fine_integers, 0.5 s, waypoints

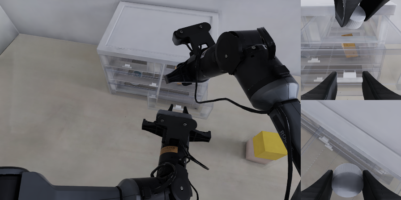R 445 -70 233, 42 29 -86, 56 -83 -1, 34. L 360 -64 182, 96 2 -29, 2 -100 -2, 29. Camera 104 -43 634, 51 11 -85, 21 -98 0
44545,-6952,23340,-27543,-8386,-7629,3411,35970,-6394,18162,-25058,-23,-18513,2862

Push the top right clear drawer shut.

45055,-6416,18783,-28184,-7893,-7076,0,35474,-6335,18327,-25145,-16,-18424,2224
